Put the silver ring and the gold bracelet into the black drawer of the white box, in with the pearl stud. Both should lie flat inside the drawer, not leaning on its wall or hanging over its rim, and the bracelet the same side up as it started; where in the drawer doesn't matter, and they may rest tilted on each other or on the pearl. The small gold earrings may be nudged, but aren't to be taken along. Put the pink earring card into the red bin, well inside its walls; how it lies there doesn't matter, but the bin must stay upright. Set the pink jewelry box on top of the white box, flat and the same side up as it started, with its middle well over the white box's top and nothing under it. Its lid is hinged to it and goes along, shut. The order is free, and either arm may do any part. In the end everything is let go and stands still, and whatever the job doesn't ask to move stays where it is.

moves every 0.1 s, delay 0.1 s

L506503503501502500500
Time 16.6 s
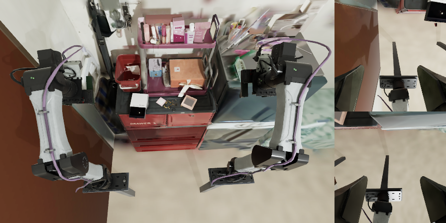C563 R590660352500588547600499502087 L417660345497590544600500506087

L513507506502503499500
L523512511504505499494
L533513515508507499494
L535509517511507499500
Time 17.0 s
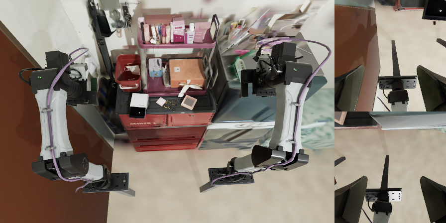C563 R590660352500588547600499502087 L423667347501591542600499500082

L535507519513507498495
L534507523514506498495
L535509524513506497500
L525503520511504498500
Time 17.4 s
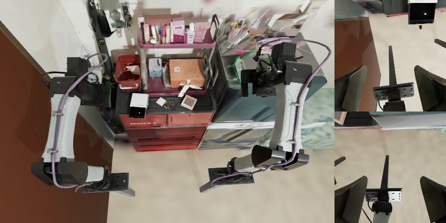C563 R590660352500588547600499502087 L435673351508588547599497489077

L525502520512504498494
L528503521513505498494
L535509521512506497500
L526502518511504498500
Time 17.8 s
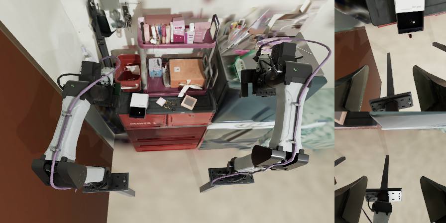C563 R590660352500588547600499502087 L444679355513585551598496481072

L526501520512504497495
L529502522513504497495
L536508523512506497500
L527502519511504497500
